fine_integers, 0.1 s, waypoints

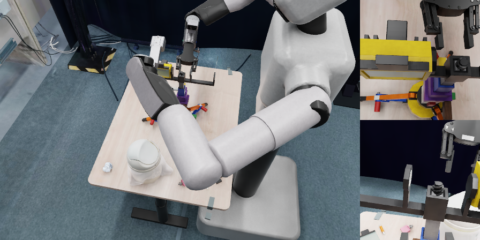R 353 -131 320, -7 98 -16, 99 8 6, 38. L 404 30 344, -7 -47 -88, -100 -2 9, 40. Camera 214 696 1121, 11 -59 -80, -98 -19 0
35285,-13062,31973,-12291,-14090,-11222,3757,40398,2960,34359,19602,-18719,3948,3959

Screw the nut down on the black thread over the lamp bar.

35927,-13409,31736,-12197,-15092,-11053,3896,40346,2960,34385,19615,-18745,3943,4036
